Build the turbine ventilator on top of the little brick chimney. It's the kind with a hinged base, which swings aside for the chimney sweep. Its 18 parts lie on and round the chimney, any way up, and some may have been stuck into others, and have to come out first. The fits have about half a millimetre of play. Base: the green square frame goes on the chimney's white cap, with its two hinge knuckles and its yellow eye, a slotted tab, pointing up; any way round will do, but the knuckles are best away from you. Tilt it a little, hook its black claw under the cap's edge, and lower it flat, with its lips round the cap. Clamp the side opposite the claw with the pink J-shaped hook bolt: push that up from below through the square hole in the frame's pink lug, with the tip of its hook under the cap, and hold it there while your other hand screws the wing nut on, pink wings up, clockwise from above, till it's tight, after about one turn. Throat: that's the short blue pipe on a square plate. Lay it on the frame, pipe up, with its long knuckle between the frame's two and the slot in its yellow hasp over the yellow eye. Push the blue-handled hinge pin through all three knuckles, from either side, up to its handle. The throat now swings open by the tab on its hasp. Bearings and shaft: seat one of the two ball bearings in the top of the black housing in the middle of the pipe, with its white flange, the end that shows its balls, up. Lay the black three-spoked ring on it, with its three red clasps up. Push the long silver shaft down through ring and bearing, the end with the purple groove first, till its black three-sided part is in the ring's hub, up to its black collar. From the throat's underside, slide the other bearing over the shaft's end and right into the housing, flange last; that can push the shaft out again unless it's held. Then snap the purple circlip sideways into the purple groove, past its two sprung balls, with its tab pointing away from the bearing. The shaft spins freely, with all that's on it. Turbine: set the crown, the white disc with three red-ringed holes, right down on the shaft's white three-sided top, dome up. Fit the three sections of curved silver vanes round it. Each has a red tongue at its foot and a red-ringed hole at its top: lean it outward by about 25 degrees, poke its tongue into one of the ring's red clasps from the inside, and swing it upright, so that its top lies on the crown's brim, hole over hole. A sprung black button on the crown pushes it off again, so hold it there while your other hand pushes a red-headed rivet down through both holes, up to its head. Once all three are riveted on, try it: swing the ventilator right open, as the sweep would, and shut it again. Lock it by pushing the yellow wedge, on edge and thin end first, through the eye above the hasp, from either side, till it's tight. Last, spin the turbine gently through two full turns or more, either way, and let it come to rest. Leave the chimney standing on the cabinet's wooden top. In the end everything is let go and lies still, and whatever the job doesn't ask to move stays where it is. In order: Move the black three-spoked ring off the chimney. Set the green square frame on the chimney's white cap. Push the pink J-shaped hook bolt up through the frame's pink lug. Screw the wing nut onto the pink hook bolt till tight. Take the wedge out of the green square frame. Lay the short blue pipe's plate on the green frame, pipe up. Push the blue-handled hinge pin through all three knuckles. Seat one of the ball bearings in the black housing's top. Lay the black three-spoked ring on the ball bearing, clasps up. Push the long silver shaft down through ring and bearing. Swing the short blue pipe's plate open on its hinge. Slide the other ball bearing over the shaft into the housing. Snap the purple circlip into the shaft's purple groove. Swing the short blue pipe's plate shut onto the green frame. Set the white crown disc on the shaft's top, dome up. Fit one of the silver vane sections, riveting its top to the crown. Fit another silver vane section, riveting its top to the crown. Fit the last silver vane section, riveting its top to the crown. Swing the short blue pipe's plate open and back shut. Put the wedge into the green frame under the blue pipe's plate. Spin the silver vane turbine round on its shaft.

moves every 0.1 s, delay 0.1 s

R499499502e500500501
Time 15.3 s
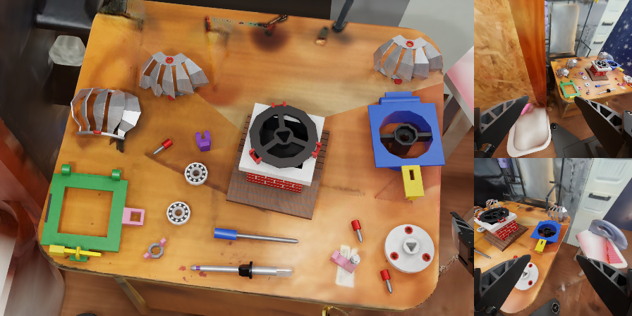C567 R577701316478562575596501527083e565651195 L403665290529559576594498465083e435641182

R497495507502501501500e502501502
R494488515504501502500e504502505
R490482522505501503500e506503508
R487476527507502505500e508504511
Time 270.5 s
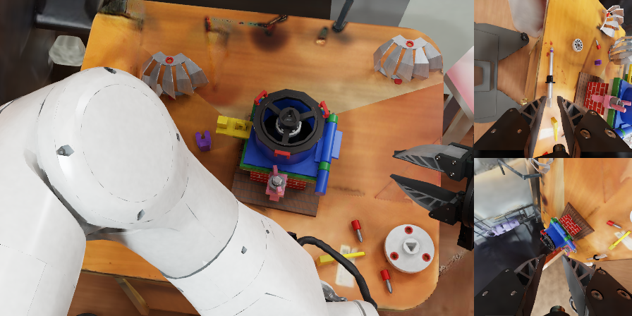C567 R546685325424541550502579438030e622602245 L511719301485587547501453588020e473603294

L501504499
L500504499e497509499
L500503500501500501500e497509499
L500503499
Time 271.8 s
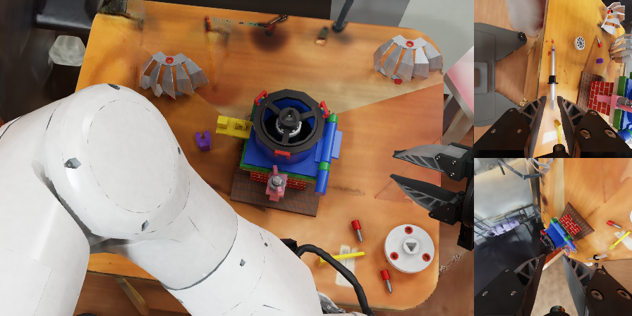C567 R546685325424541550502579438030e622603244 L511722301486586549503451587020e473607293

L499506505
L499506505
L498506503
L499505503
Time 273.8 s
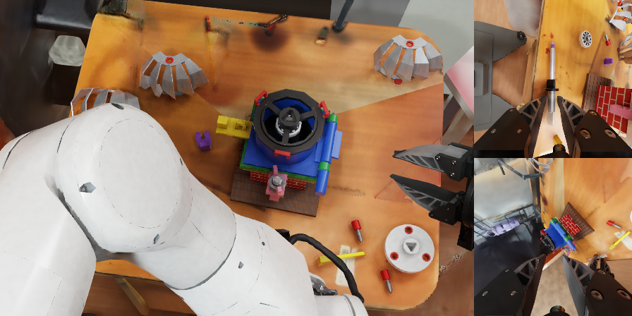C567 R546685325424541550502579438030e622603244 L510729305485587548502452588020e473611292

L500500500500500500480
L500500500500500500480
L500500500500500500489
L500500500500500500489
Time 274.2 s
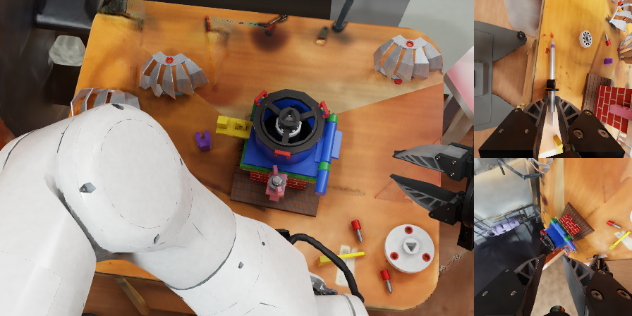C567 R546685325424541550502579438030e622603244 L510729305485587548502452588012e473610292

L500500500500500500489
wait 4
L500494500
L500488501500499499490
L501485503
L501485502501499498490
L501485501
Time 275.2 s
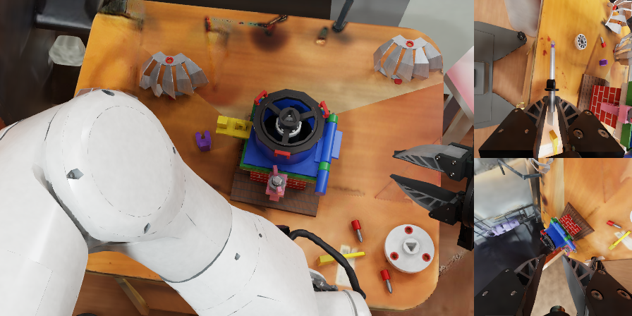C567 R546685325424541550502579438030e622603244 L510724305486586548501452587012e471607293

L500486501500499498490
L501485503501499497490
L500485504501499497490
L501485503500499496490
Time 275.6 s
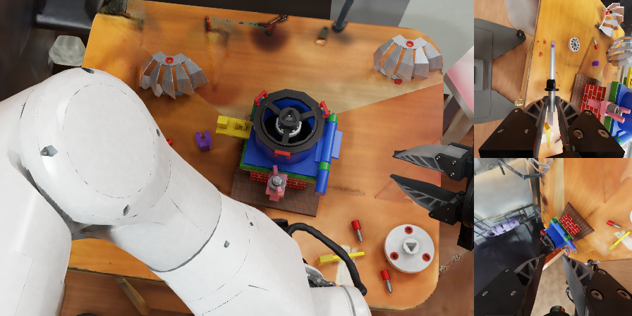C567 R546685325424541550502579438030e622603244 L510719306488587549498451587012e469603295

L501485503501499496490
L501485503501499496490
L501485503500499496490
L501484504501498496490
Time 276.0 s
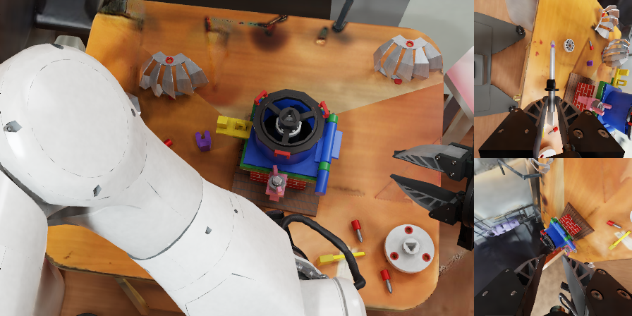C567 R546685325424541550502579438030e622603244 L510713307492587549494451587012e465598296

L502489502501499497490
L501489502500499497490
L501486505501499496490
L502485506501499495490
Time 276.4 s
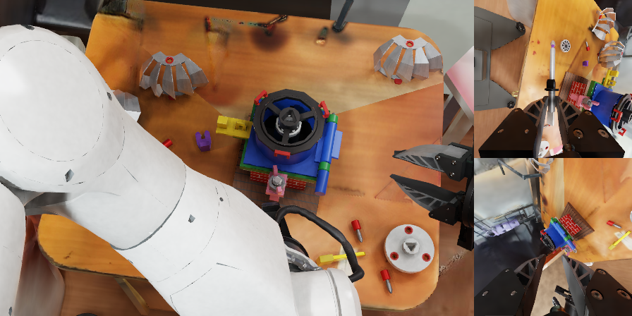C567 R546685325424541550502579438030e622603244 L510708308495587550490450586012e462594297

L502485504501499495490
L501485504501498495490e495485501
L502485504501498495490e495485501
L500485505501499496490
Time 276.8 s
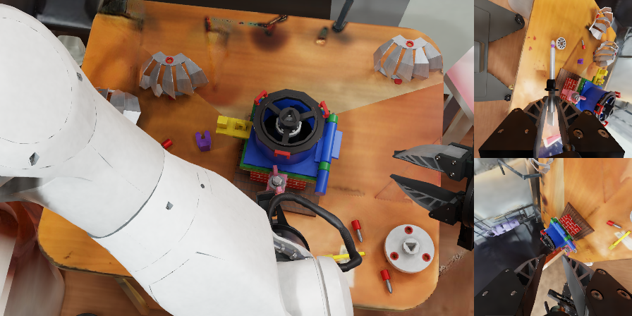C567 R546685325424541550502579438030e622603244 L511702310500586551485450585012e458590298

L501487504501499496490
L502487504501499496490
L502486505501499495490
L502485506502498494490
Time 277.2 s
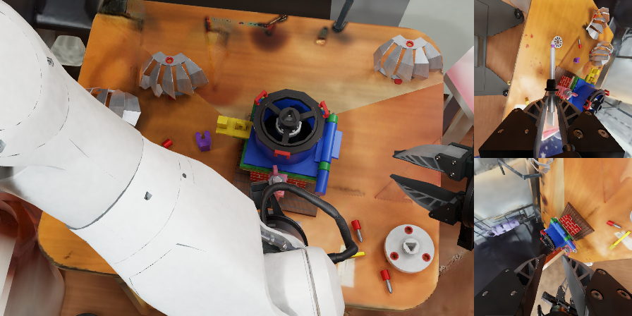C567 R546685325424541550502579438030e622603244 L511697312505585552481450584012e454586298

L502485505501498495490
L502485505501499495490
L502485507501499494490
L501486505501498494490
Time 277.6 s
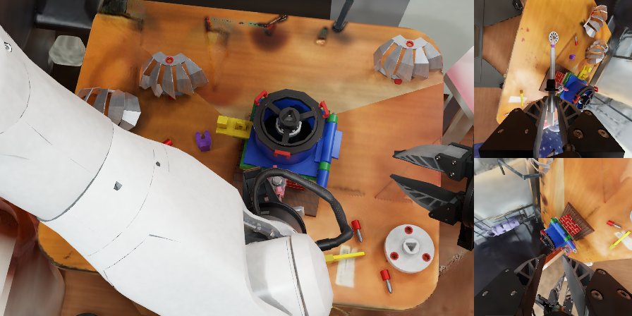C567 R546685325424541550502579438030e622603244 L512691314510584553475450583012e450583298

L502490504501499497490
L502491504501499497490
L502488506501498495490
L502485507501498493490
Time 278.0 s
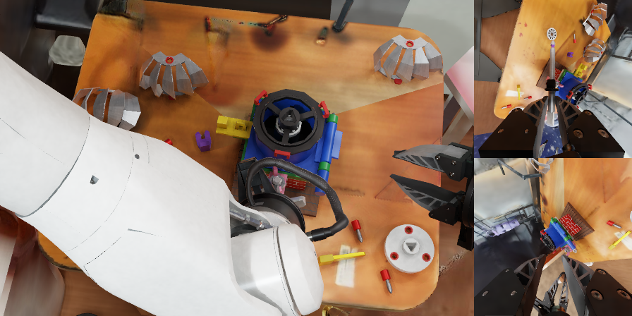C567 R546685325424541550502579438030e622603244 L512687316514582555470451582012e446580297

L503485507502499493490
L502486507502498494490e492489497
L502486507501498494490e493489497
L500491505501499497490
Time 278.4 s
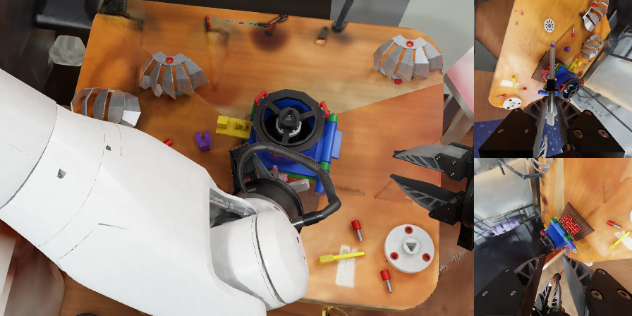C567 R546685325424541550502579438030e622603244 L513682319520580557463452580012e442578296

L500492505501499496490
L501489507501498494490
L500487509502498493490
L502487508502498492490
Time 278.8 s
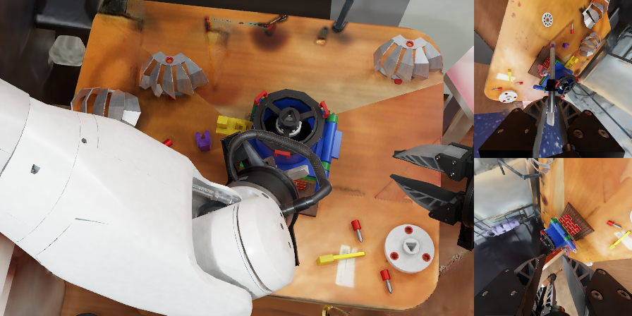C567 R546685325424541550502579438030e622603244 L513678321525577559458454578012e438576295

L502487508501498493490
L501491506501499496490
L502490507501498495490
L503489508501498492490
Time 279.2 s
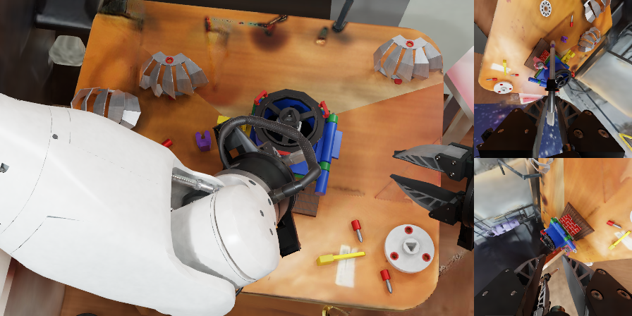C567 R546685325424541550502579438030e622603244 L514674324529574560452457576012e433575293

L503487511502498491490
L502488510502497492490
L501491508502498494490
L502492508502498493490
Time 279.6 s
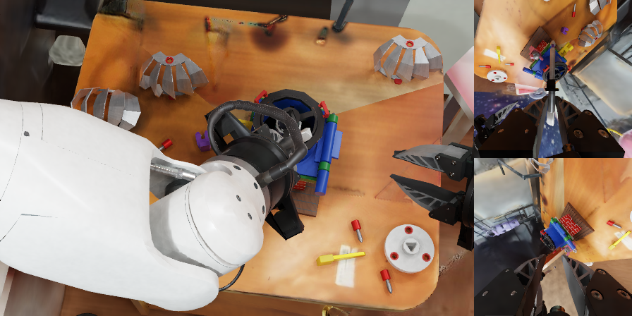C567 R546685325424541550502579438030e622603244 L515669328535568564445460573012e429576292

L502492509501497491490
L502492511501497490490
L502492511502498491490
L501493511502497491490
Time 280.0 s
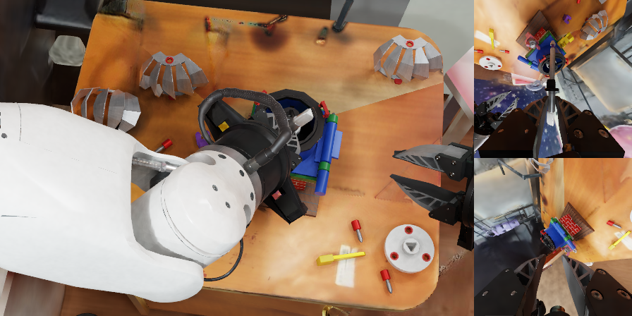C567 R546685325424541550502579438030e622603244 L516666332542562567438466571012e425578291

L501494512502496490490
L502494512502497490490
L502495509502498492490
L501496509502498492490
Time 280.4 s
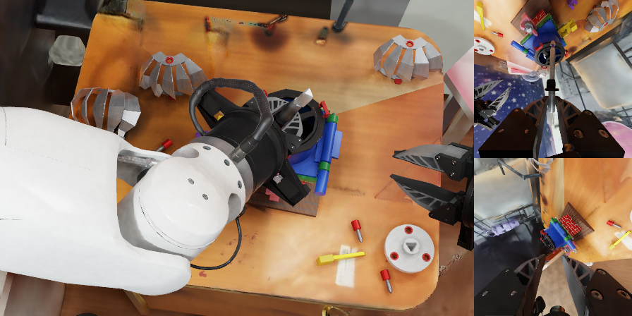C567 R546685325424541550502579438030e622603244 L516664336546555570431473567012e423581290

L501497510502497491490e499506500
L500498510501497492490e500506501
L501500508501498493490
L500499506501498494490
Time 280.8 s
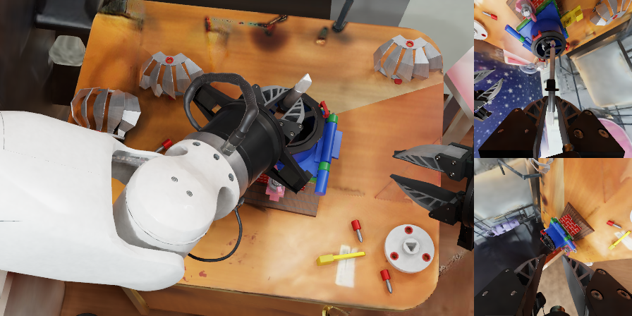C567 R546685325424541550502579438030e622603244 L517663340551546573426481564012e422584290

L500500506501498495490
L501499507502498494490
L501500506502498494490
L500500506501498494490
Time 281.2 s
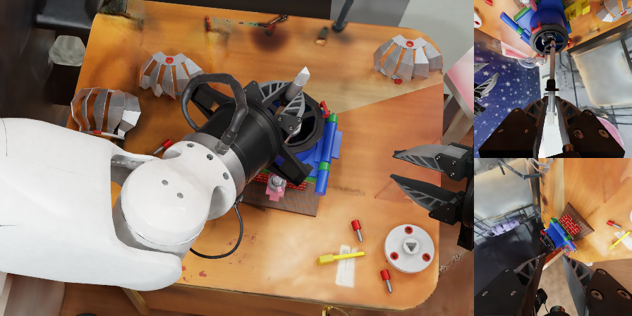C567 R546685325424541550502579438030e622603244 L517663341552541575423485562012e421587290

L500499506501498494490
L500499506501498495490
L501499505501499496490
L501499505501499496490
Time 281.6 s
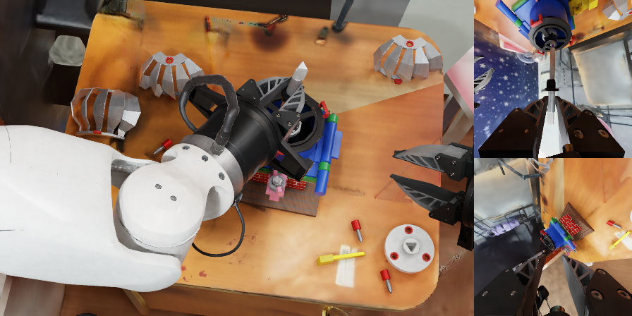C567 R546685325424541550502579438030e622603244 L517663343553536577421490560012e421591290

L501500504501498495490
L501501504501498495490
L501501504501499496490
L501500505501499495490
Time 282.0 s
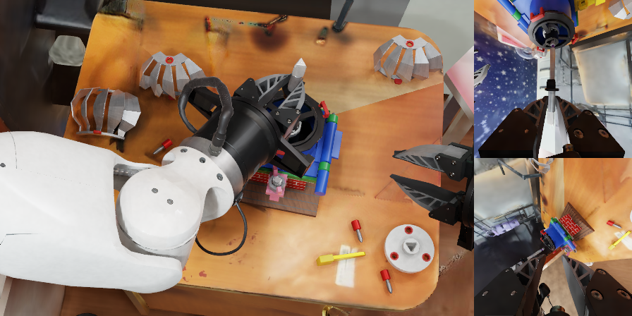C567 R546685325424541550502579438030e622603244 L518664345554532578419495558012e421594290

L501500504501499495490
L501500504501499495490
L501500504501498495490
L501500503
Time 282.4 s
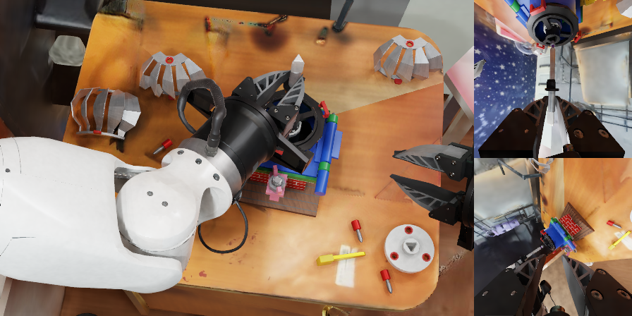C567 R546685325424541550502579438030e622603244 L518665346554527580417500556012e421597290

hold
L501498501
L501498501
L501498501
L501498501
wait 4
L500502501500502500490
L500505502500504500490
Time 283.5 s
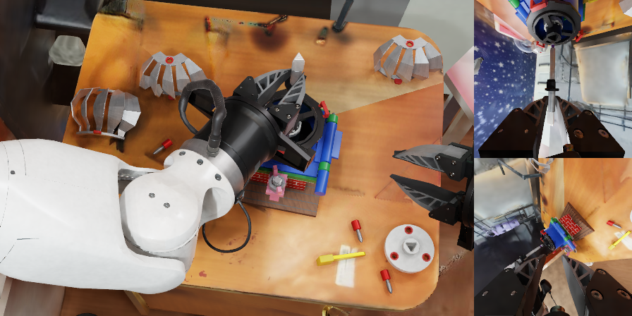C567 R546685325424541550502579438030e622603244 L519664347556526579418501557012e422598290

L498506503
L497506502
L499507499
L500506498
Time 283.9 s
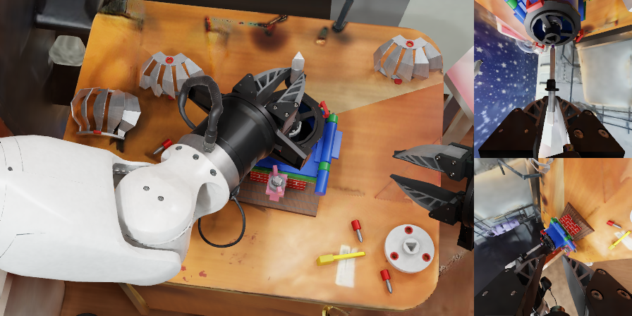C567 R546685325424541550502579438030e622603244 L518666348557526578419500559012e422598290

L500505499
L500505499
L499505499
L499505498
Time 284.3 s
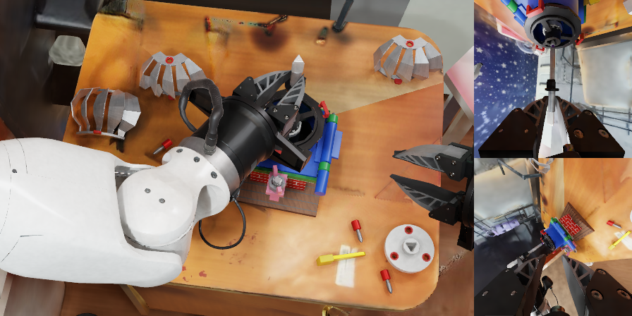C567 R546685325424541550502579438030e622603244 L518668348557526578419501559012e422599290

L500505498
L500506498
L499505498
L499505499
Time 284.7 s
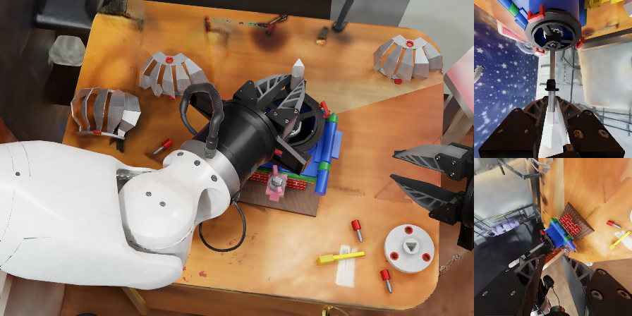C567 R546685325424541550502579438030e622603244 L518669347557526578419501559012e423600290

L499505499
L499505499
L500505499
L500505499
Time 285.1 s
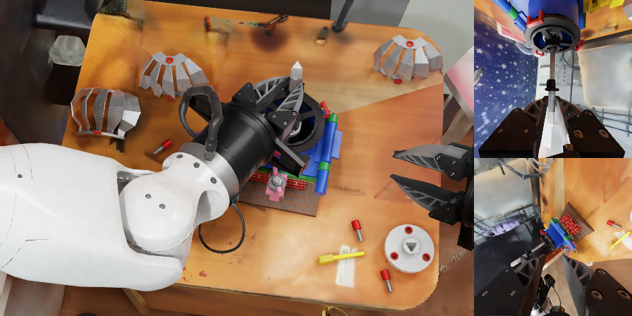C567 R546685325424541550502579438030e622603244 L518670347557526578419501559012e423601290

L500505498
L499506498
L499506499
L499506499
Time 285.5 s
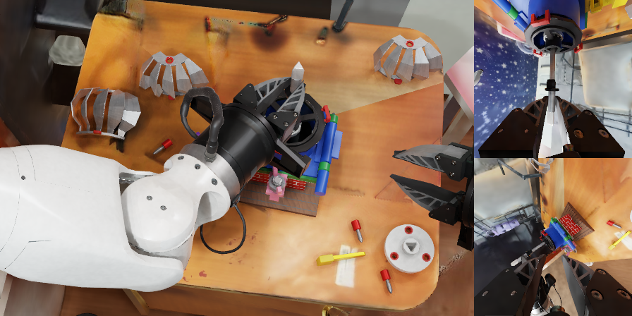C567 R546685325424541550502579438030e622603244 L519671347557525578419501559012e423601290

L498505498
L498504498
L499502499
L499502499
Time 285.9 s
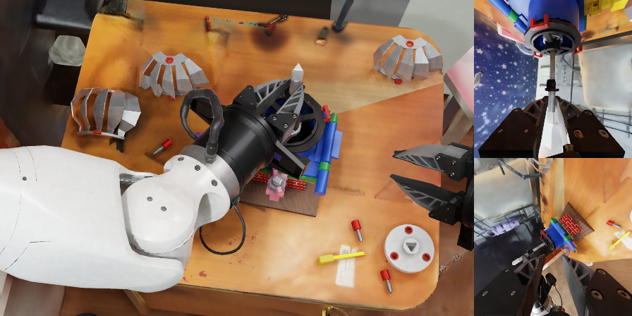C567 R546685325424541550502579438030e622603244 L518672347557526578419500559012e424602290

L499502499
L499502499
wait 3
L500505499
L500508500
L500509500
L501507500
